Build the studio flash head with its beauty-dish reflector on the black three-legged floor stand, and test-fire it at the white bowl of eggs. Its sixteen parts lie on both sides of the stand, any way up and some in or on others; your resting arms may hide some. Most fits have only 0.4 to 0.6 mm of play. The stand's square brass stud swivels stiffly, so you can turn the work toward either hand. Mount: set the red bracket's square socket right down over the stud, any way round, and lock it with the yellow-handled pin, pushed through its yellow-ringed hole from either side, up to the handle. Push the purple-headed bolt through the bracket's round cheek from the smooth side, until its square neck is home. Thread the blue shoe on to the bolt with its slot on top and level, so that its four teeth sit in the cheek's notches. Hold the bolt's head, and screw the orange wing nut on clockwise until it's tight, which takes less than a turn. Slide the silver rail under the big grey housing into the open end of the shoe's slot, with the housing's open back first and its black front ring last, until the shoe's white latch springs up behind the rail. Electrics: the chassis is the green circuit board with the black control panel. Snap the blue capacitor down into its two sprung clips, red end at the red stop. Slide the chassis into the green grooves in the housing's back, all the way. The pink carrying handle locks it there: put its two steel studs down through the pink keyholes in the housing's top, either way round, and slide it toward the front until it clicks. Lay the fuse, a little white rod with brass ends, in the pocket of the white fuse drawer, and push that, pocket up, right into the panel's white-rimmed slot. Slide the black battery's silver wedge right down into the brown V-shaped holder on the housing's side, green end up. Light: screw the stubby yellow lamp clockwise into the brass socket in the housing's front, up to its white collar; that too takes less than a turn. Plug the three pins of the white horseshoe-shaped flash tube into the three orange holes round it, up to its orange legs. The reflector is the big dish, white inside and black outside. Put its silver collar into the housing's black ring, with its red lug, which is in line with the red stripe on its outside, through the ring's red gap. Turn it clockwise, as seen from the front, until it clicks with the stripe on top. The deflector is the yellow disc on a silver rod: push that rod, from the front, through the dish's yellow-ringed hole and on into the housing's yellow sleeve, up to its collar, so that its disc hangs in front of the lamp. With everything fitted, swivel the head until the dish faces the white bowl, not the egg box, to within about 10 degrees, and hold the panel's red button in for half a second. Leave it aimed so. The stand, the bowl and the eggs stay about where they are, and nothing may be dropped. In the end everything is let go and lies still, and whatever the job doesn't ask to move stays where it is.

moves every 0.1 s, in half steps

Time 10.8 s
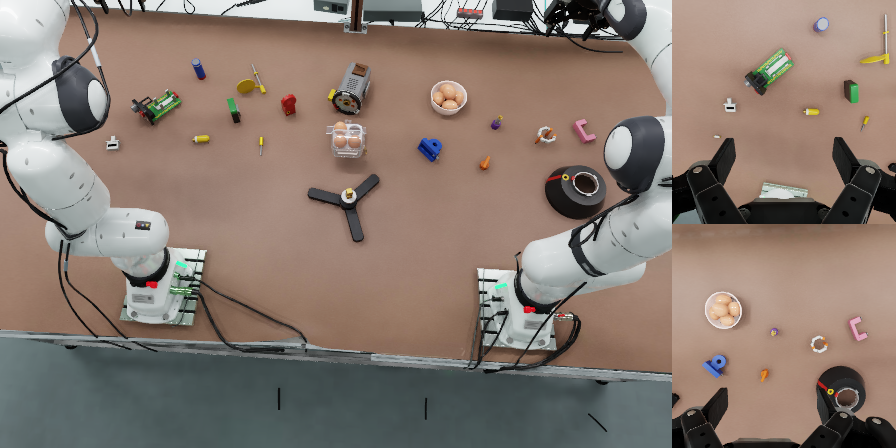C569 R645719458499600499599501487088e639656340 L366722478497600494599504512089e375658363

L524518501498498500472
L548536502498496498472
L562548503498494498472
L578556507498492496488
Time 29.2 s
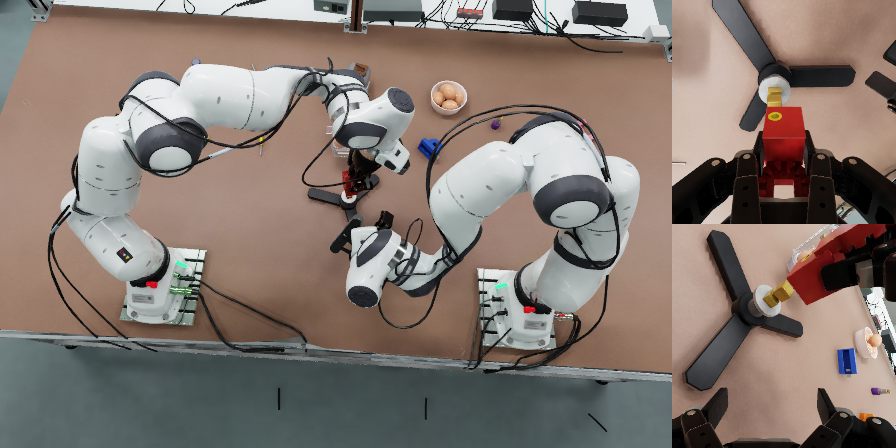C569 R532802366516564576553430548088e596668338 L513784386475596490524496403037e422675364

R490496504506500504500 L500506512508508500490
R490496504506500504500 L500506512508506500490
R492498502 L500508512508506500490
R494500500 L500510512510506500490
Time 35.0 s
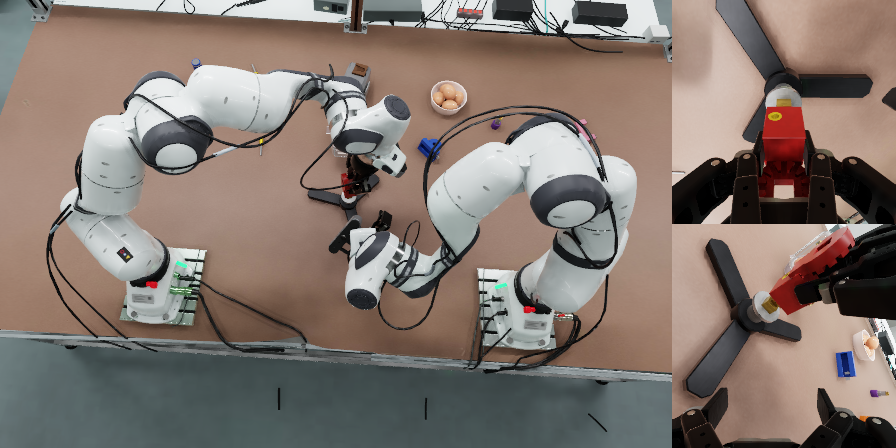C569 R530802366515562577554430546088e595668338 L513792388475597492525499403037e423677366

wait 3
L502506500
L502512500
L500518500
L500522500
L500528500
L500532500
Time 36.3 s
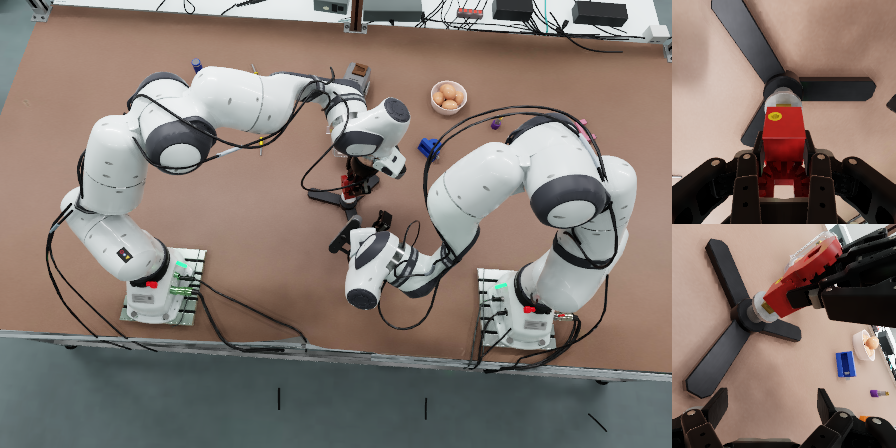C569 R530802367515562577555430546088e595668338 L513795388475596492525498403037e424678367

L500534500
L500534500
L500534500
L500500500500500500490
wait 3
L500506500
L498512500
L498518500502500500490
L498520500
L498526500
L498532500
L498534500
L498534500
L498534500
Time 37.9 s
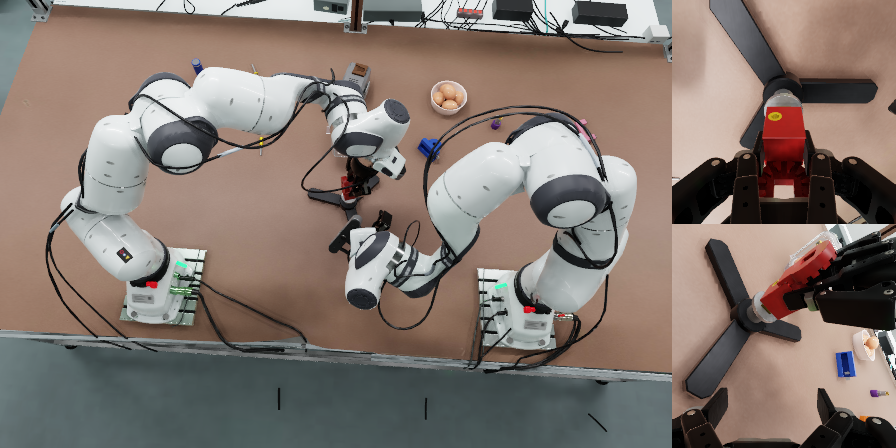C569 R530802367515562577554430546088e595668338 L513796388475596491526498403037e425679367

L498534500
L498534500
L498534500
L498534500
L498534500
L498534500
L498526502
L500516504502502498490
L500522504
L500526504
L500530504
L500536504
L498540504
L498546502
L498548502
L496552502
L496556500
L496556500
L496556500
L496556500
L496556500
L496556500
L496556500
L496556500
L496556500
L498548500
L498538500
L500530500
L500520500
L504524494500510496490
L508526488500518496490
L499530484498510498490
L489532480498502502490
L482532493500492504490
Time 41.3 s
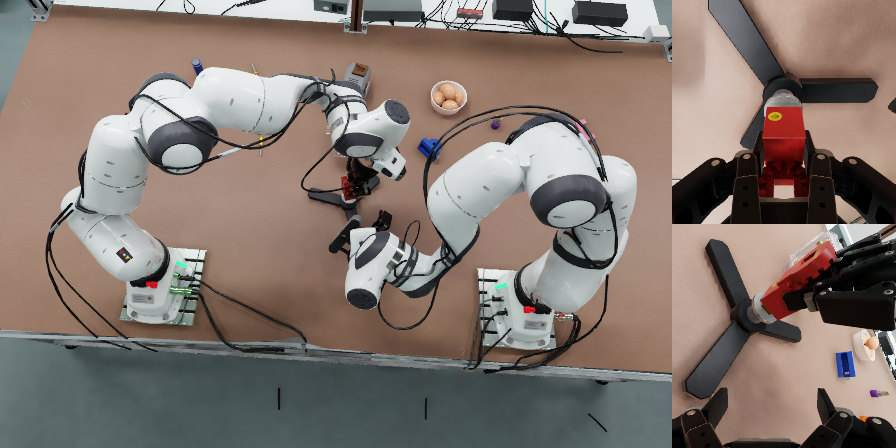C569 R530802367515562577554430546088e595668338 L513796388475596492525498403037e425679367

L474532501502482504490
L482530511502490502490
L491528520504500498490
L503526514502512496490
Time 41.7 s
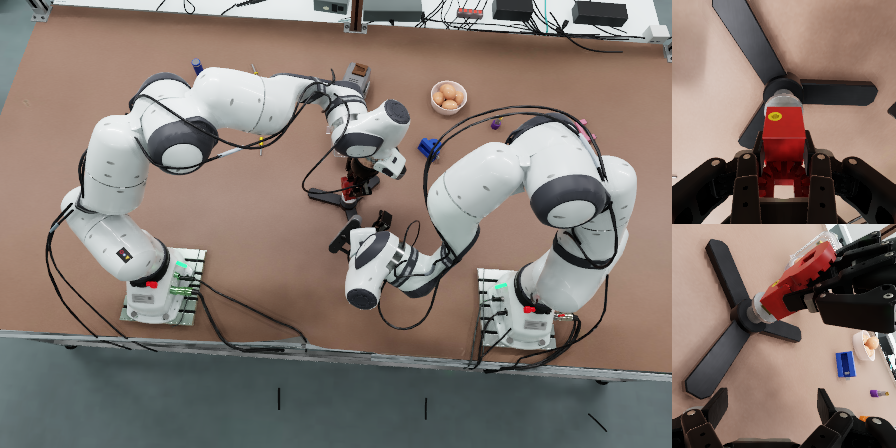C569 R530802367515562577554430546088e595668338 L513796388475596491528499404037e425679367

L514526507502522492490
L514528495500516494490
L513526483498508494490
L499528480498496498490
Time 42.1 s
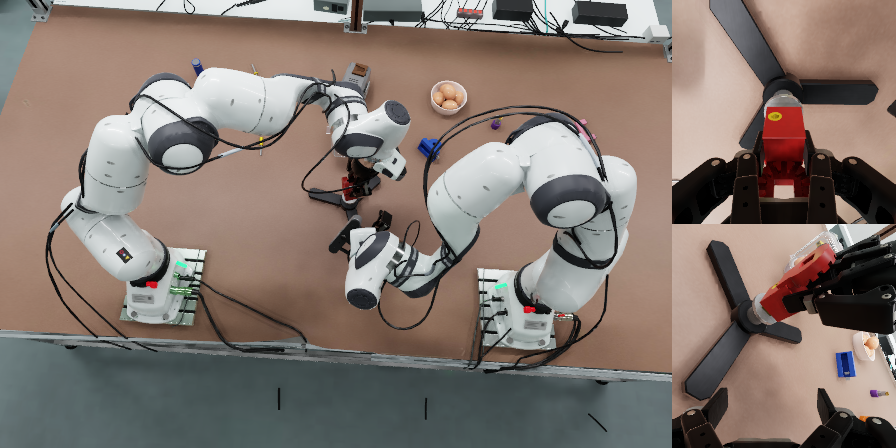C569 R530802367515562577554430546088e595668338 L514796388475596492525498403037e425679367

L489528480496488502490
L483528481496486502490
L481528487496492502490
L482528493498498502490
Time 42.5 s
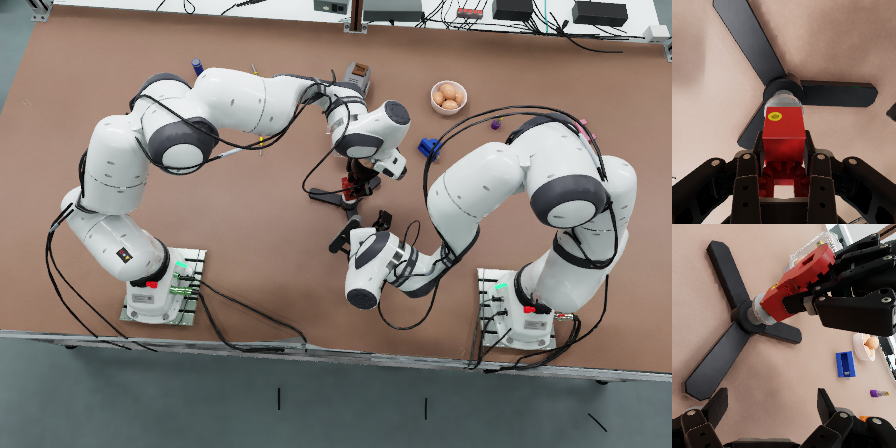C569 R530802367515562577554430546088e595668338 L514797388475596492528499404037e425679367

L480528499498502502490
L480526503
L486526501498506500490
L492526500498508498490
L492526500498508498490
L492526500498506500490
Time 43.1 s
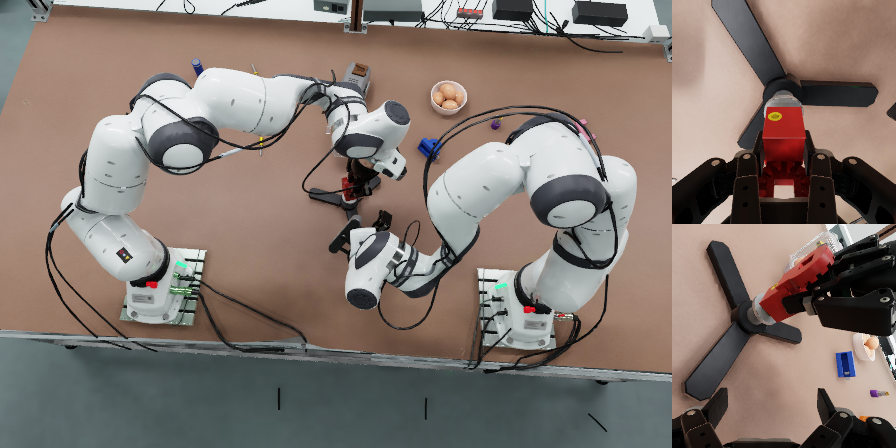C569 R530802367515562577554430546088e595668338 L514797388475596491527498404037e425679367

L492524500
L492522500
L492522500
L492522500
L492520500
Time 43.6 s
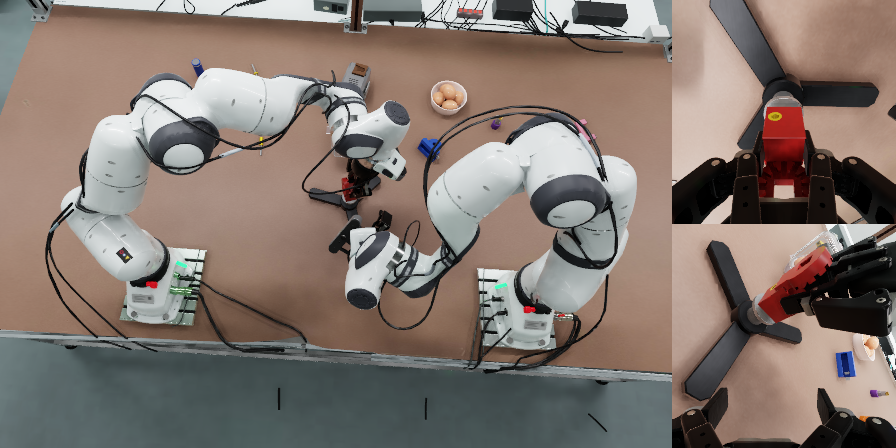C569 R530802367515562577554430546088e595668338 L514797388475596491527498404037e425679367

L492520500
L492518500
L492516504502504498490
L492514508
L492518508
L492522508
L492528506
L490534506
L490534506
L490538506
L490542504500504500490
L490542504
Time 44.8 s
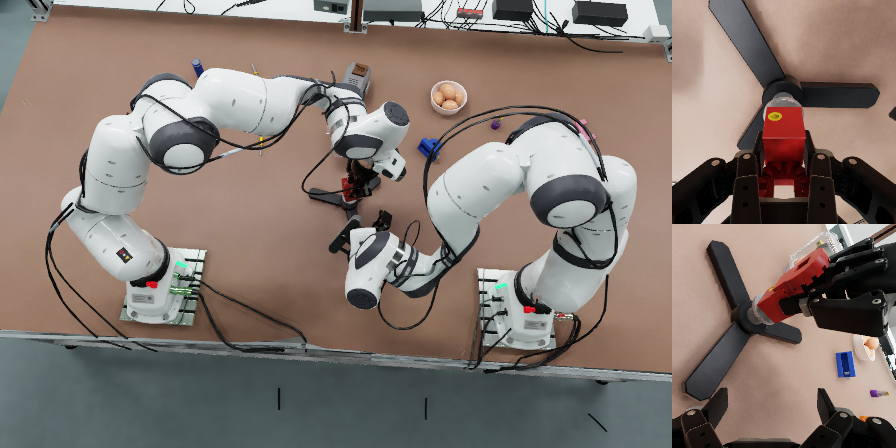C569 R530802367515562577554430546088e595668338 L514798388476597491527498404037e425680367

L490540504
L490540504
L490540504
L490540504
L490538504
L490538504
L490538504
L496530502
L500522500
L504524494498512500490
L507528486498520498490
L499532482496512502490
L489534478496500504490
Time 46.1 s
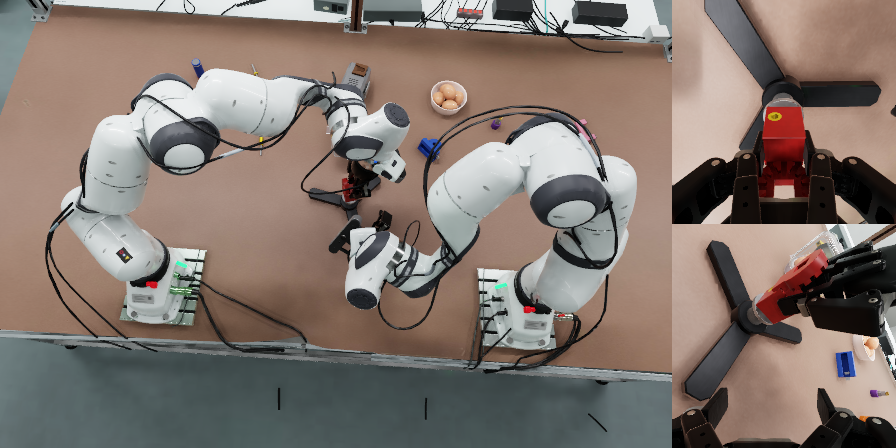C569 R530802367515562577554430546088e595668338 L514798388475597492523498403037e425680367

L480534491498486506490
L472534501500478508490
L480530511502486504490
L491526520502496502490
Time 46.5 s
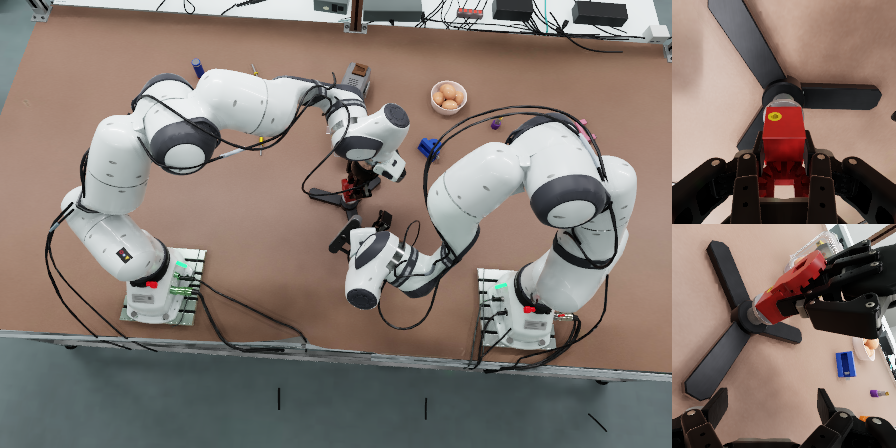C569 R530802367515562577554430546088e595668338 L514799388475597492527499404037e426680367

L505524514500510498490
L516524507500520494490
L516524493498512496490
L515524479496502496490
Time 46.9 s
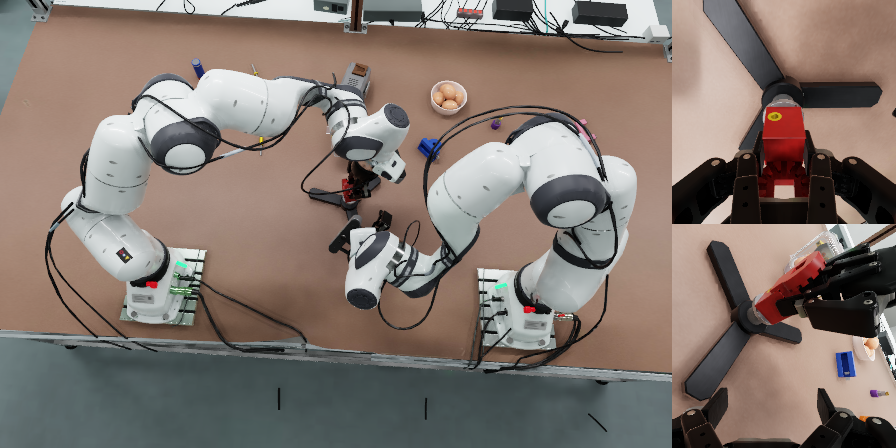C569 R530802367515562577554430546088e595668338 L514799388475597492523498403037e426680367

L503526478496490500490
L491528476496482504490
L487528475494478504490
L485528483496486504490
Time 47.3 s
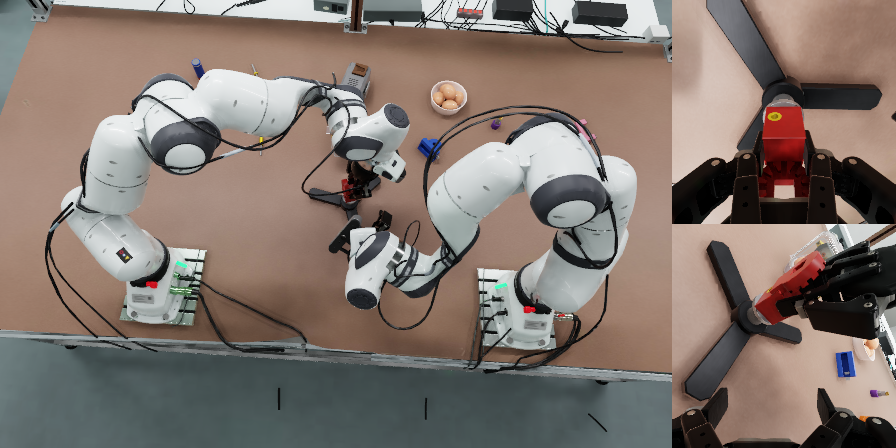C569 R530802367515562577554430546088e595668338 L514799388475597492527499404037e426680367

L486528489496492504490
L484526495496498504490
L484526499
L490526498498502502490
L496526496498504500490
L496526496
L496526496
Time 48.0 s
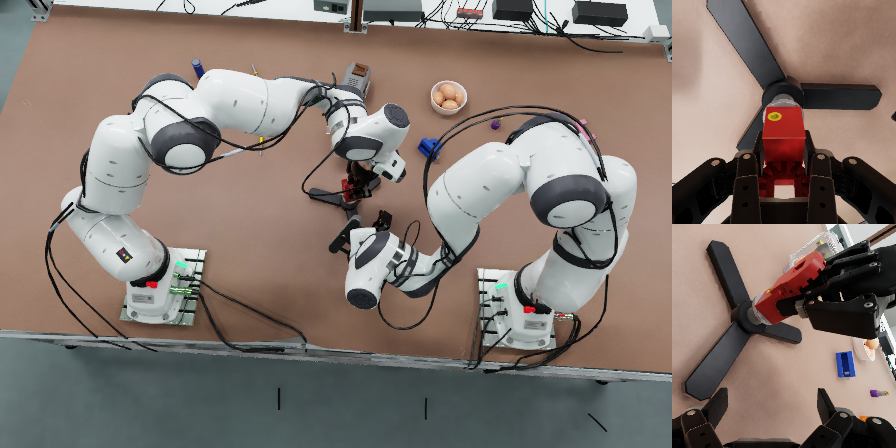C569 R530802367515562577554430546088e595668338 L514799388475597492526498404037e426680367

L496526496
L496526496
L496526496
L496526496
L496526496
L496526496
L496526496
L494534496498500502490
L494542494
R524486511 L494542494
R549472522 L494542494
R559464528 L494542494
R577450529 L494542494
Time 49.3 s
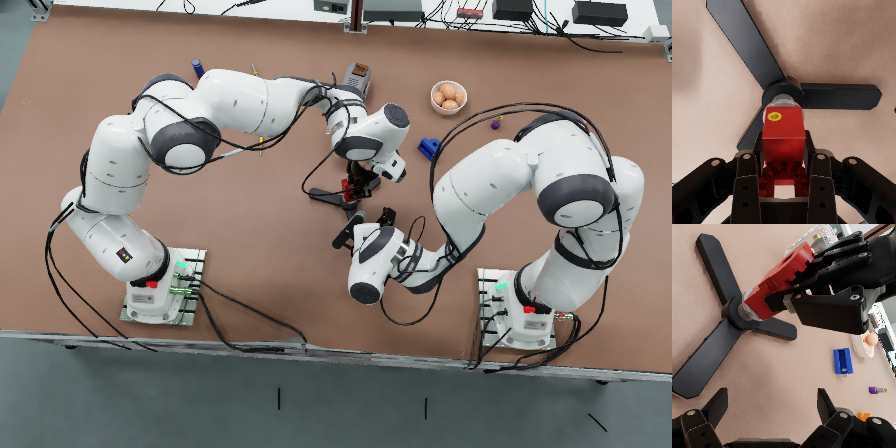C569 R534800369516563576555430546088e599666337 L514799388475597492526498404037e426680367

R589442524 L494542494
R597436522 L494542494
R579446517504496500500 L494542494
R579444515506496500500 L494542494
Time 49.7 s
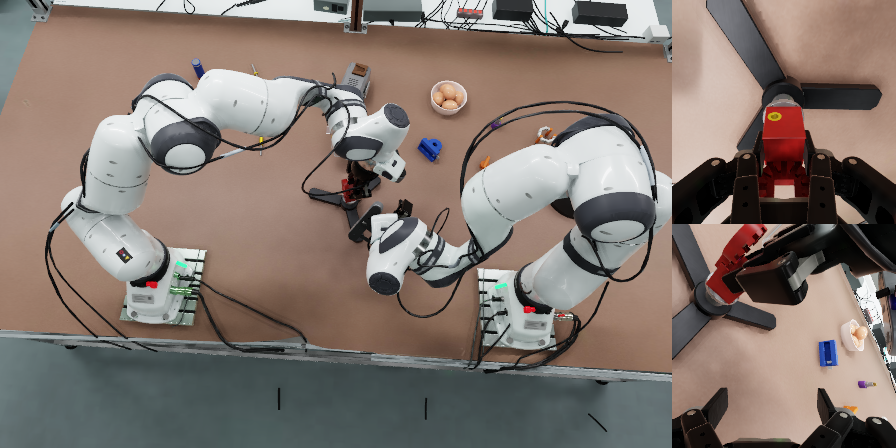C569 R545794372516563576555430546088e610659328 L514799388475597492526498404037e426680367

R583442515506496500500 L494542494
R589440514 L494542494
R571450513504496502500 L494542494
R575444517506496502500 L494542494
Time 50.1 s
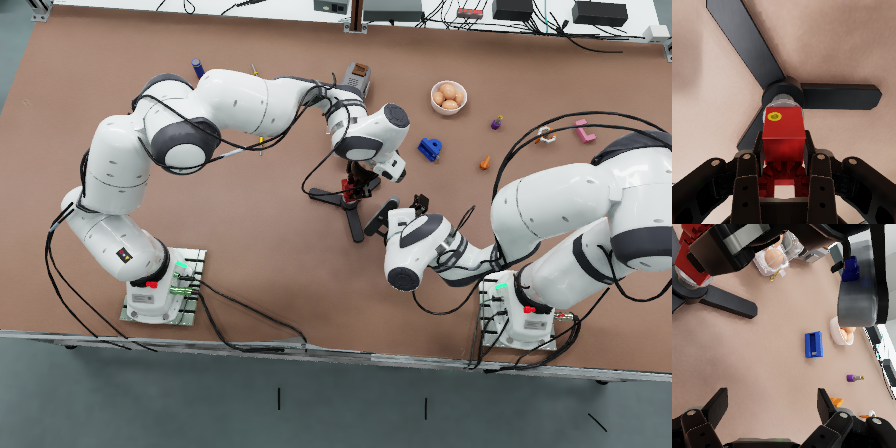C569 R555788373517563576554430546088e621655316 L514799388475597492526498404037e426680367

R579442517506496502500 L494542494
R589438518 L494542494
R569448517504498504500 L494542494
R569444517504500502500 L494542494
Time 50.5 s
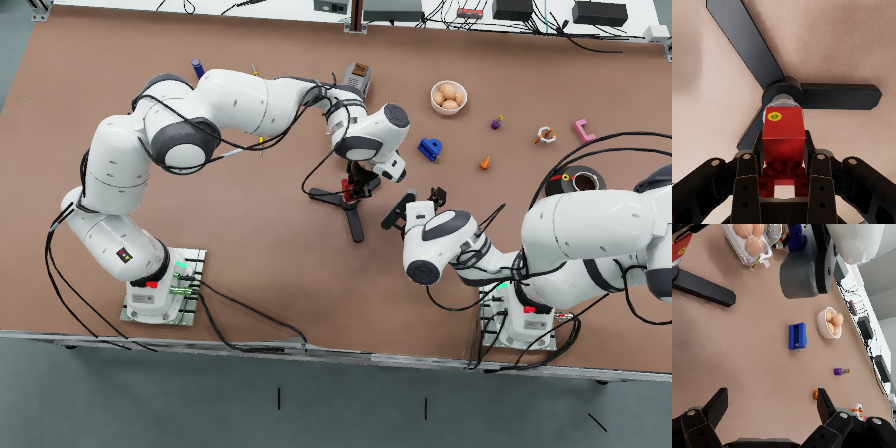C569 R565782376518563576554429546088e633654303 L514799388475597492526498404037e426680367

R573442513500502500500 L494542494
R581440513498504496500 L494542494
R560452510 L494542494
R563450513496506496500 L494542494
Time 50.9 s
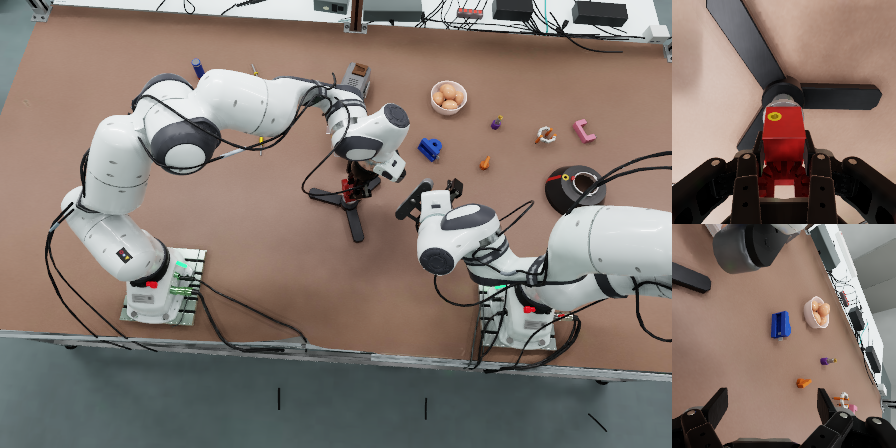C569 R575776378523563574554428545088e644656294 L514799388475597492526498404037e426680367

R569450515492512494500 L494542494
R581446521488516488500 L494542494
R561456516490512492500 L494542494
R561458520488514492500e556512498 L494542494
